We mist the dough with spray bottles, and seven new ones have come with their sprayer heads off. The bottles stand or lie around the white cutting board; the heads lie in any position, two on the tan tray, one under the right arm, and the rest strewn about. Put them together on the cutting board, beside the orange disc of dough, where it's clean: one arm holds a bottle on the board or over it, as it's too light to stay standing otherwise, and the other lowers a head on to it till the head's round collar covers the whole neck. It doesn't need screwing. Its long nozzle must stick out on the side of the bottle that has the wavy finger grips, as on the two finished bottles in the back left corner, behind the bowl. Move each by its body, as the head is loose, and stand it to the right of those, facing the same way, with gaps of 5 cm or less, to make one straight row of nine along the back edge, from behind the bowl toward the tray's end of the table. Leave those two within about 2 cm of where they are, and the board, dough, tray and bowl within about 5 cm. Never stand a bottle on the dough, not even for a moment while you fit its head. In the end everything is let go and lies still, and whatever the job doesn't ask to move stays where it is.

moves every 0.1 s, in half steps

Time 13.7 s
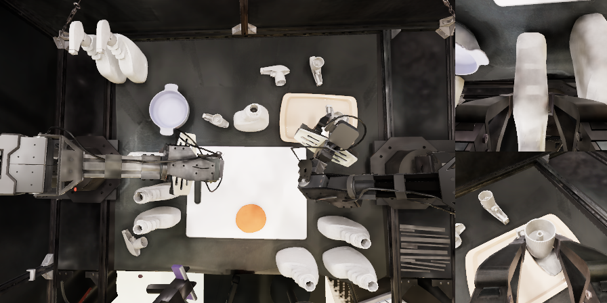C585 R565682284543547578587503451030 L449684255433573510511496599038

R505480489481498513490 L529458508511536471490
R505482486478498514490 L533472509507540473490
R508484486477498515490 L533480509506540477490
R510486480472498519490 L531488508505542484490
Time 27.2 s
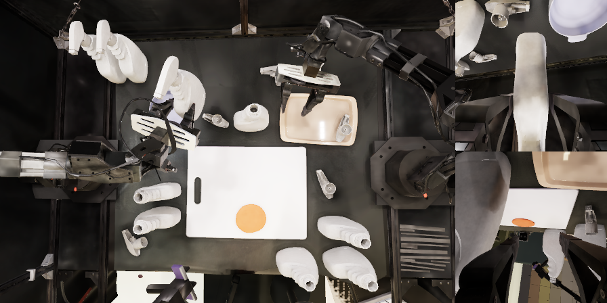C585 R537681286476573437597516482047 L470662289526570567594497467038

R490508537531492498500 L450526575503484507490
R488502526523494499500 L463524555500488507490
R488504526523494499500 L462524552500488507490
R488508533528492498500 L459530557500486507490
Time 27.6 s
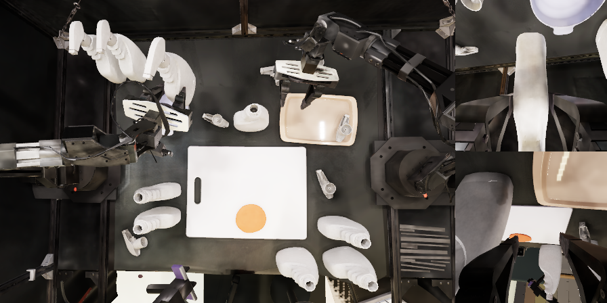C585 R537684292480583448598516488047 L463663301520570569597497475038

R488510541531490498500 L450534570500484507490
R487506528523494499500 L461528551500488507490
R486506529523494499500 L460530548500488507490
R486512537527492497500 L454534553500486507490
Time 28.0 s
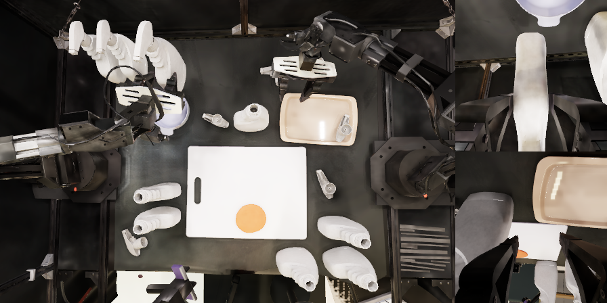C585 R537687297484590459599515493047 L457665310514570570599497483038

R486514544531492495500 L443538565500484507490
R485508531523494499500 L457532546500488507490
R486508529521494498500 L455534542500488507490
R484510535524492498500 L450540545498486506490
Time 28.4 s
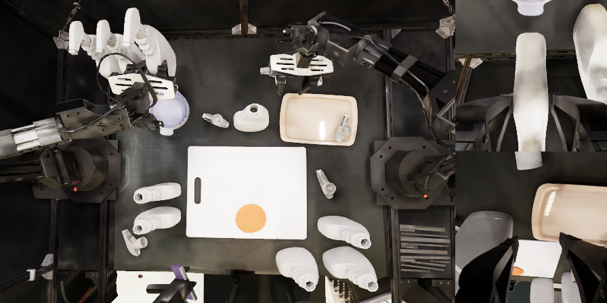C585 R537690303488594469599512498047 L450668318508569572600498491038

R483506530521492498500 L451540544498486506490
R482506532521492498500 L450548538498486506490
R484508535523492499500 L452556532497486508490
R483508534523492499500 L463564520497490508490
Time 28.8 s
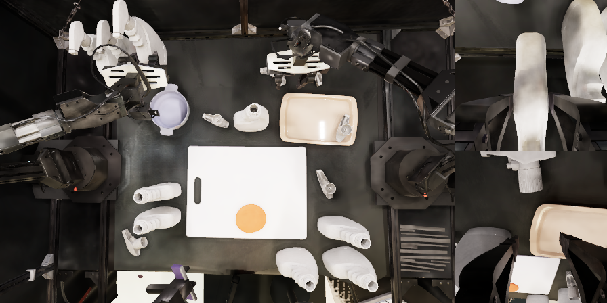C585 R536693307491597478600510502047 L443672325503569572600497498038

R482506532522492501500 L477566511497494508490
R483504530520494500500 L489566502497498508490
R482504529520494500500 L490566500497500508490
R483506527518494498500 L488566499497500508490
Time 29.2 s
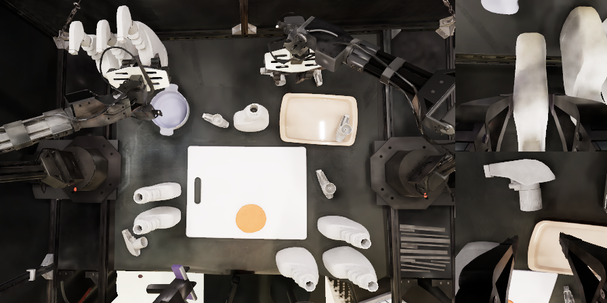C585 R536696312494599488600507506047 L442680326502569573600497500038

R483504527517492500500 L488560499497498508490
R483500520514494501500 L488552499497498508490
R483498517513494502500 L487546498495498506490
R482496514512496501500 L487544498495500506490
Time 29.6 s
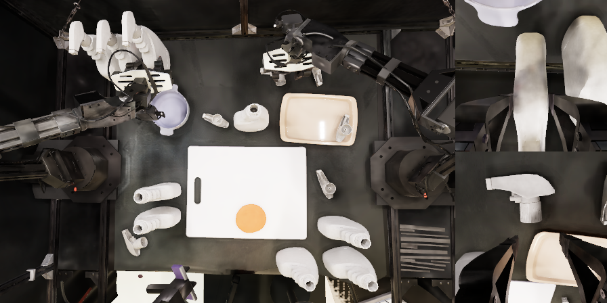C585 R536697315495600493599505509047 L442684326502569573600497500038

R483496513510496503500 L486542499497498508490
R485494514509496501500 L487542498497498508490
R485494514509496501500 L485542497497498508490
R485496514509496501500 L486542495495500506490
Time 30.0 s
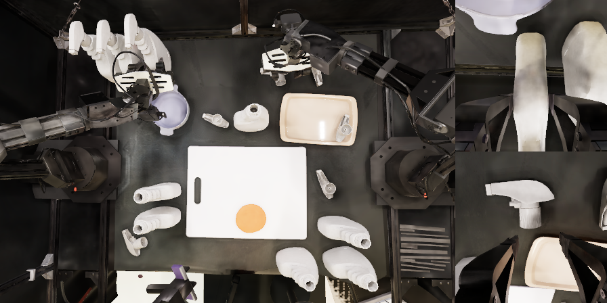C585 R536698316497600496599504510047 L442687326502569573600497500038

R483492510508496503500 L486536495495500506490
R483490507508496503500 L487530498497498508490
R484488505508496503500 L484526498497498508490
R483490503505498504500 L485526497497498508490
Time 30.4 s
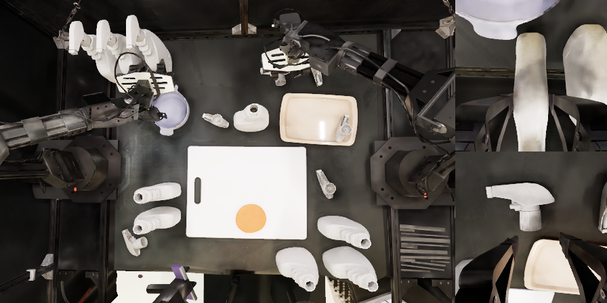C585 R535699317497600497599503511047 L443689326502569573600497499038

R484490505505498504500 L485524497495498506490
R488490503 L485524497495498506490
R493494503 L487518498496498505490
R496496502 L491512499
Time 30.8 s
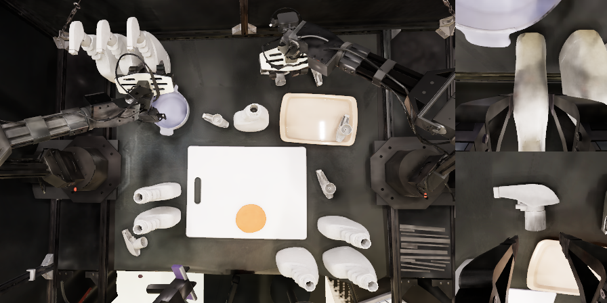C585 R534698317496600499599504512047 L441691326500570571600499500038

R497496500 L496506499
hold
hold
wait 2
R498516503498502499500 L500500500500500500514
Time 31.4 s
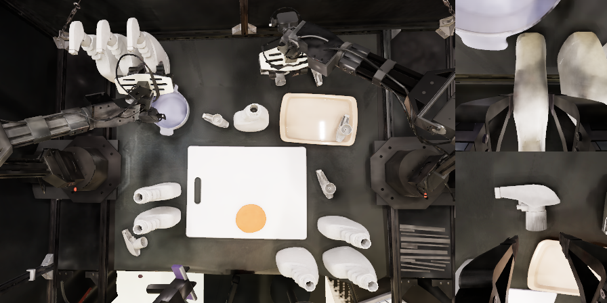C585 R533698317496600499599504512047 L441692326500570571600500500038

R495530506498506499500 L500500500500500500512
R496546505 L502498501500500500511
R498554503
R500552500 L501484486
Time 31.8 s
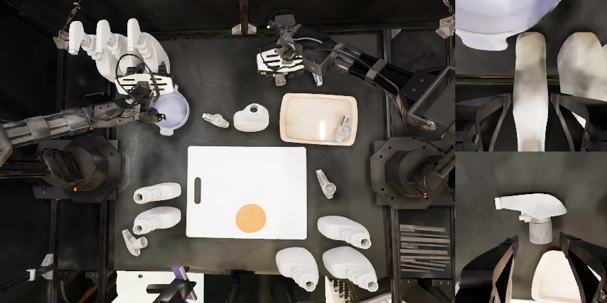C585 R532704319495600500599505509047 L440692326499570571600500501049

R505548496 L501468471
R506530495 L506456455501500498508
R506520495 L512452447499500494508
R507514493 L521468451495496484505
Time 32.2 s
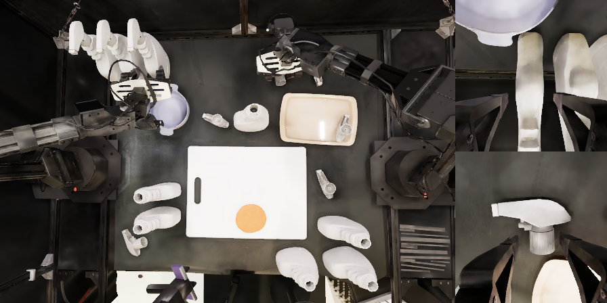C585 R532707319495600500599505509047 L440685319499571571600498503056

R507512493 L529484457489490475500
R506512495497500498495 L538496461486486465500
R506512495497500498495 L545496461485486459500
R505508496497500498460 L553494462483486455500
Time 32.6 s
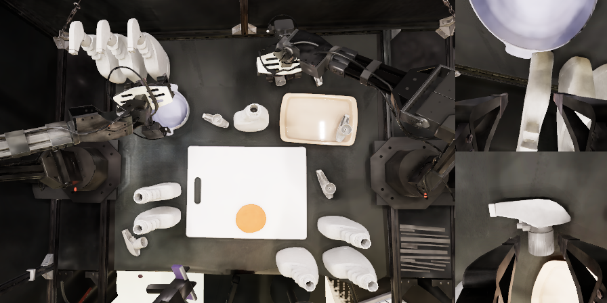C585 R532708318496600499599504509037 L445686312507576564597480513057

R504504498498500499460 L556494464483486455500
R503502500498500499470 L556496464482486457500
R504504498498500499470 L556494467482486457500
R503502500500500500470 L558492468482486457500
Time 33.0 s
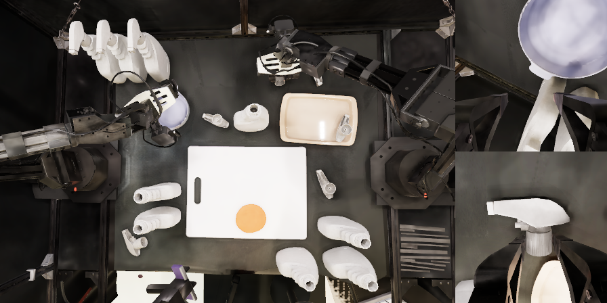C585 R532708318496600499599504509030 L451687307518580558589462524057

L558492468480484456500
L558490468480484456500
L559490469479486458500
L558490468479486458500
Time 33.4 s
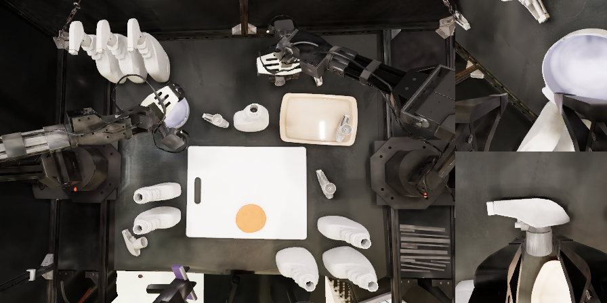C585 R532708318496600499599504509030 L460687302533580550573445541057

L556490471477486456500
L556492471476486458500
L551494470475486460500
L547498472473486463500
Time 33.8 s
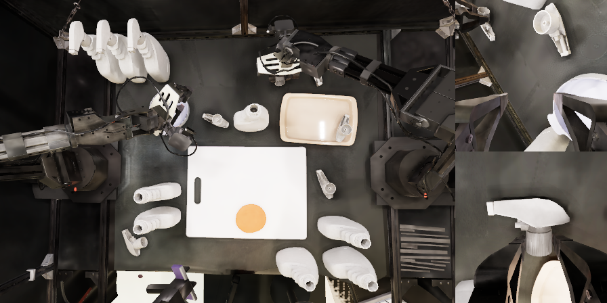C585 R532708318496600499599504509030 L468686298548577543553436555057

L544502473474486464500
L542500476471486464500
L542498479471486464500
L541496481470486463500
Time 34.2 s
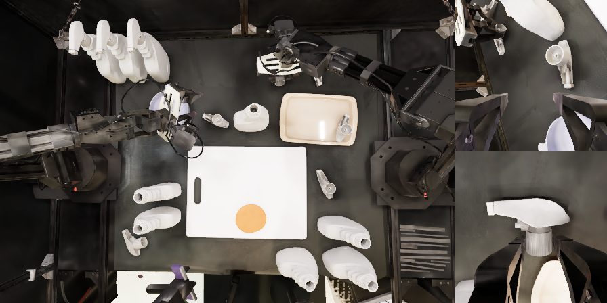C585 R532708318496600499599504509030 L476686294560572535534437570057

L538498481469486465500
L538498481467488467500
L537498483467488467500
L537496483465488467500
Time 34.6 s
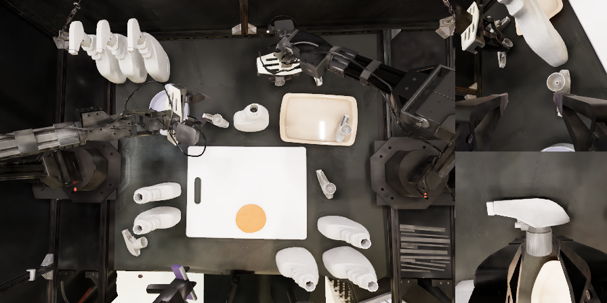C585 R532708318496600499599504509030 L482686290572564527516447583057

L536494481465490467500
L533496482463492469500
L533496482462494470500
L530496482463496473500
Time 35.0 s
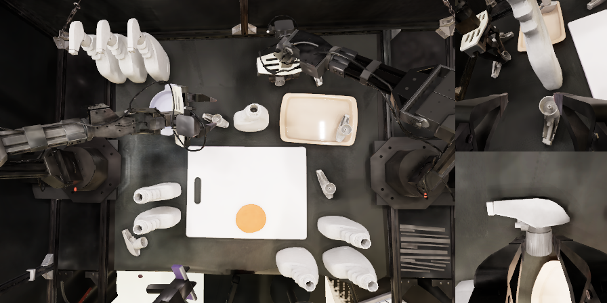C585 R532708318496600499599504509030 L488686287581556518503466594057

L527496483466498475500
L519496487476498482500
L517496490479500485500
L517496490476500485500
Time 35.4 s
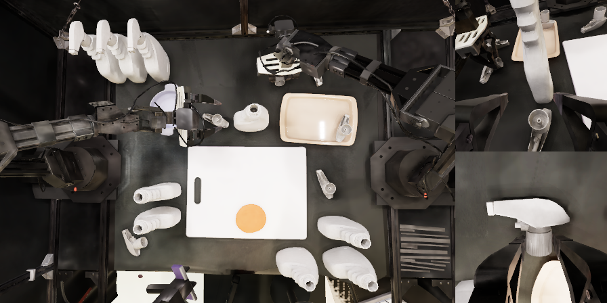C585 R532708318496600499599504509030 L490686285586550511499479598057

L519496491473500483500
L514496495482500487500
L515496493484500488500
L516494495479500488500
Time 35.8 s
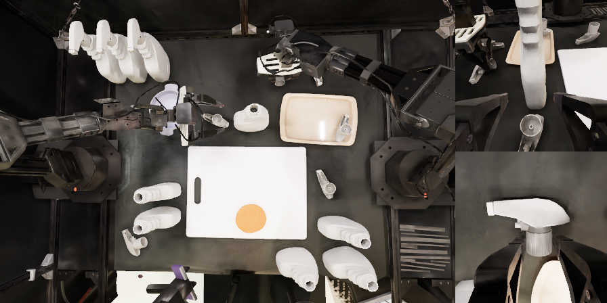C585 R532708318496600499599504509030 L492687284589545504498494600057

L515494496483500490500
L512490501493500493500
L509486501
L509486501
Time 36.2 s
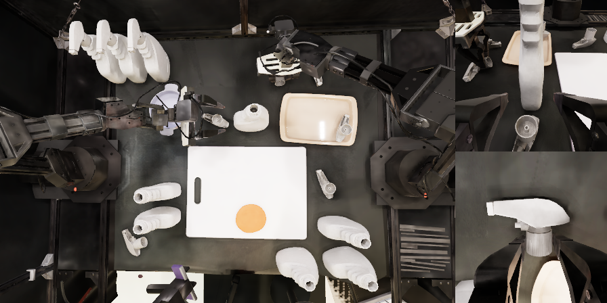C585 R532708318496600499599505509030 L493687283590544502498499600057

L509486501
L509486501
L509488501
L504494501
L503494500
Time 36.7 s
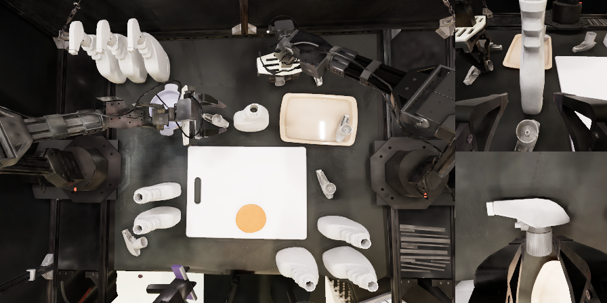C585 R532708318496600499599505509030 L494686284591542502498499600057

L503496500
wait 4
L518508498
L537516500
L551526498
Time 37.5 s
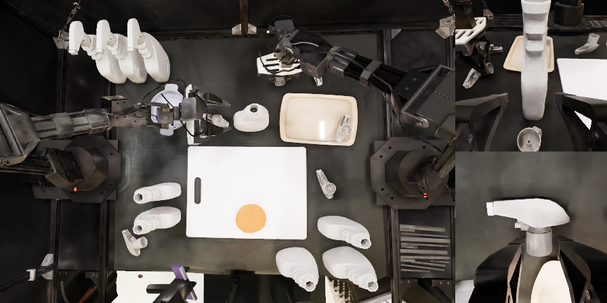C585 R532708318496600499599505509030 L498687284591541503497499600057

L557528497
L550528496
L543522499
L524514498
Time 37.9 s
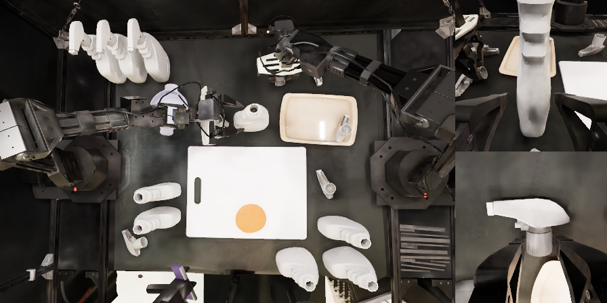C585 R532708318496600499599505509030 L506691284591541503497500600057

L511508498
L501506498499502502496
L498506499
L498504499
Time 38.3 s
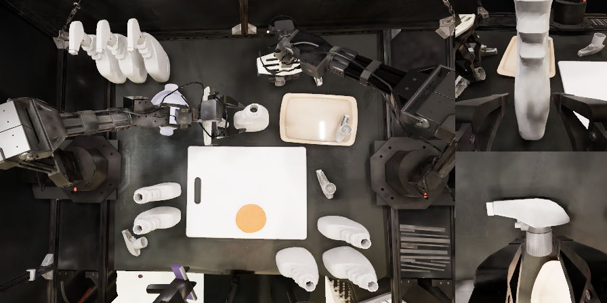C585 R532708318496600499599505509030 L507691284591542502498499600053

hold
hold
hold
L500502500500500500460
L499502502500500500460
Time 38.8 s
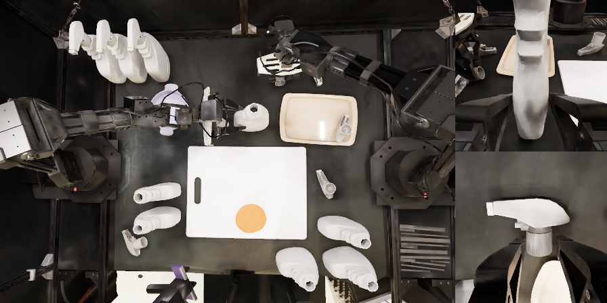C585 R532708318496600499599505509030 L507692284591542501499500600039

L499500502500500500460
L500500503500500500462
L499500502500500500462
L500500500500500500462
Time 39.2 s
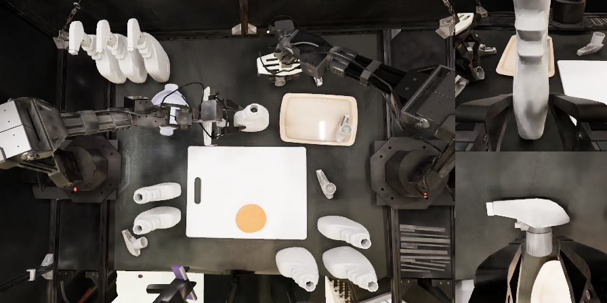C585 R532708318496600499599504509030 L507692284591542501499500600038

R500476500
R498454499503500500490
R487430498513498499490
R473412500526496499490
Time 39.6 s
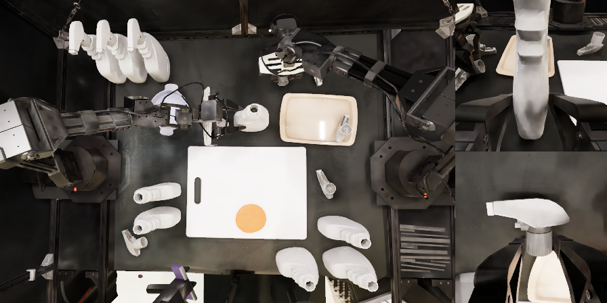C585 R534703317499600501600501509030 L507692284591542501499500600038

R464410499530494500490
R460410493532494501490 L500488500
R460406493534496500490 L500474500
R460408493534496500490 L499464502
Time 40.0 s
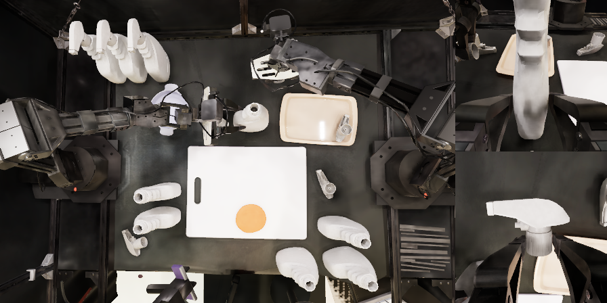C585 R529690315501598518599496511030 L507691284590543501499501600038

R459408488536496501490 L499462484
R459406488538496503490 L496464468
R458410487535498503490 L495472452502500497490
R459410482536498504490 L486480438
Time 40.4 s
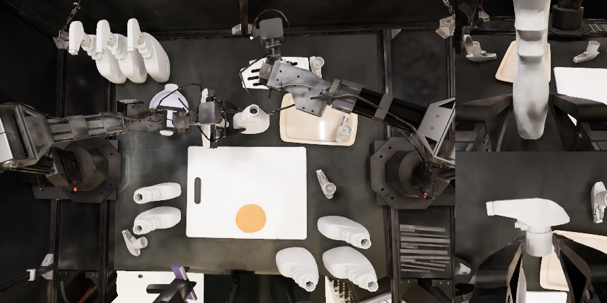C585 R524679312503594534599493512030 L507686281591541503497500600038

R458410479537500507490 L478486435
R459412478535500506490 L476490441
R460412473535500506490 L477492446
R460414471537502507490 L474496451499504502490
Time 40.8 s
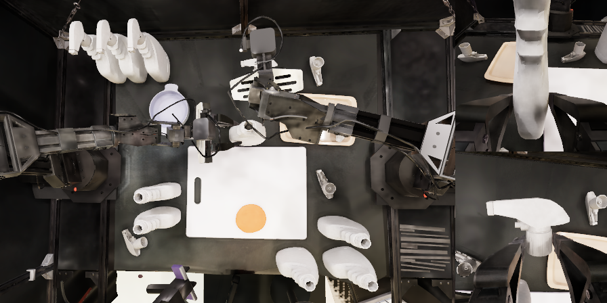C585 R518666306502584554599491509030 L504683271591541502497500600038

R463420473536502509490 L476496455
R462422467536502509490 L476498458
R461422462537504510490 L476498458
R466434465533504509490 L478500462
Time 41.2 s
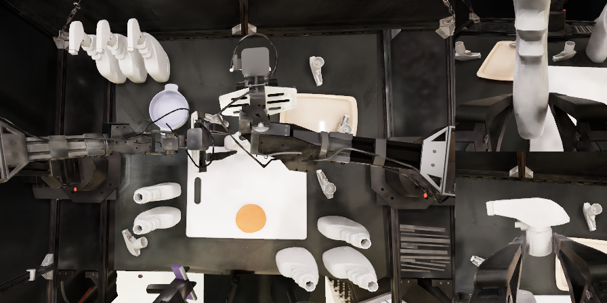C585 R512655300501572569600493506030 L501682265591541502498501600038

R465442460534504507490 L480504463
R466442455540504507490 L477506464503504502490
R471452462533504506490 L481506469
R468454452535502506490 L483510473
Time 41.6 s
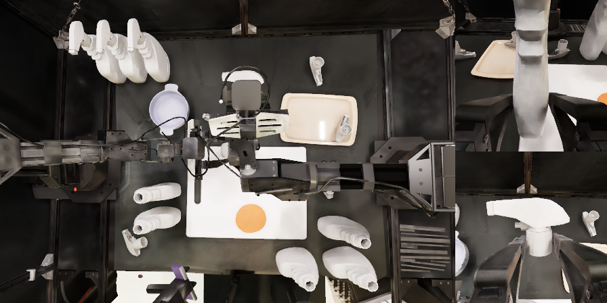C585 R508647292501557582600495503030 L498683261591541501499500600038

R470452449541504508490 L483516473
R477460461533504506490 L486514475
R476464451534502507490 L489518477
R477464446541504508490 L488526482502504501490
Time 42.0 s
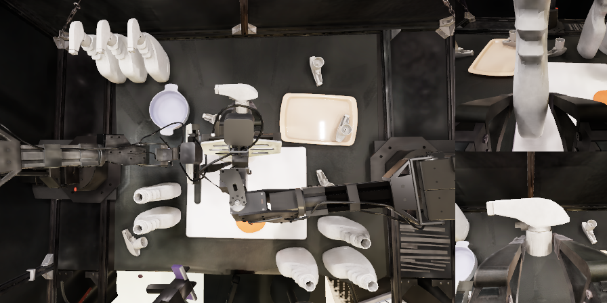C585 R505643284502540592600496499030 L497684258591540501499500600038

R480466436548504505490 L487536483
R480468426549502504490 L489540487502504504490
R484472427549500504490 L491530491
R485476432550500506490 L491520489
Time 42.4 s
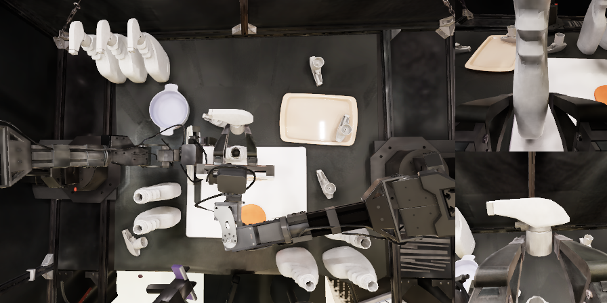C585 R502640272503512599600496497030 L497688258591540501499500600038

R488480435551498505490 L493514490
R490484439549496504490 L491512491
R495488459533496502490 L493512490
R496498465529496501490 L493512490
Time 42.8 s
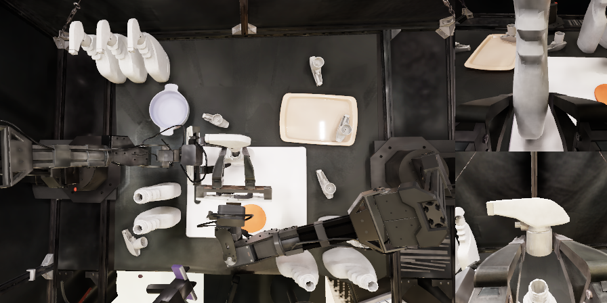C585 R501639264502490599600497498030 L497688258591541501499500600038

R496502468532494501490 L494508491
R496504468529494501490 L495504496
R496508475519496501490
R497510483512496504490
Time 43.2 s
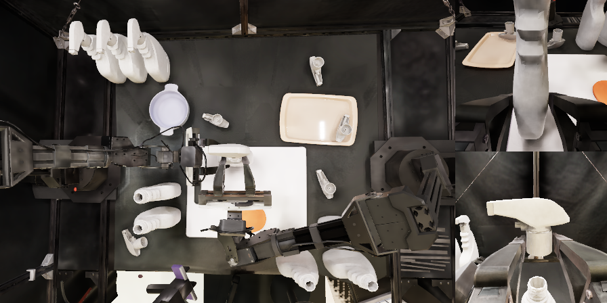C585 R500641259499475597600496500030 L496690257591542500500500600038

R497512490508498503490
R497512493506498502490
R499510492506496502490
R499510492506496502490
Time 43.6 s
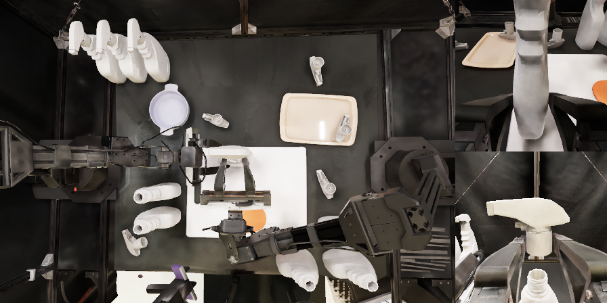C585 R500644259499473596600496500030 L496690257591542500500500600038

R499508492505498504490
R497504493
R497500493
R497496493
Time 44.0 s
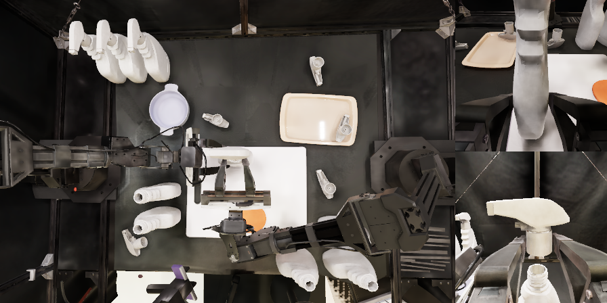C585 R500645259498472596600496500030 L496690257591542500500500600038

R497494493
R497494493
R497494493
R498494496
R498494496
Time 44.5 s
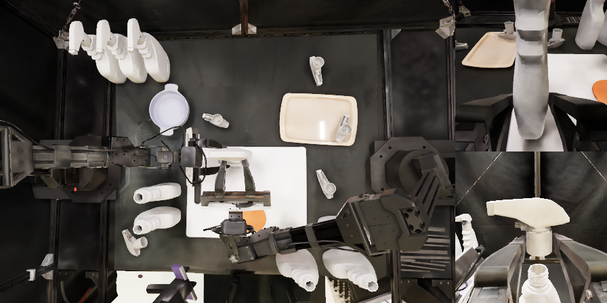C585 R500645258498471596600497501030 L496690257591542500500499600038

R500496497
hold
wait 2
R500506503498498499490
R499510504496496499490
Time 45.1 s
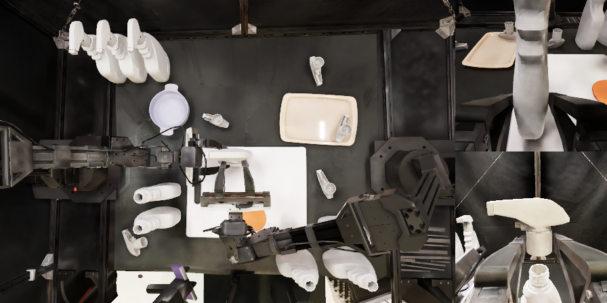C585 R500645258498471596600498502030 L496690257591542500500499600038

R500516507494496498490
R501516508492496497490
R503514507492496497490
R503512510492496497490
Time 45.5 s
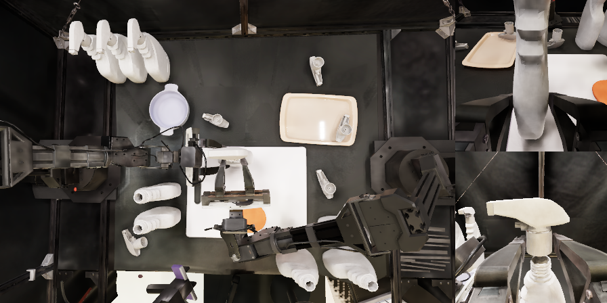C585 R499649259495474597600496504030 L496689257591542500500499600038

R504510508494496498490
R505510506
R505506506
R505508504
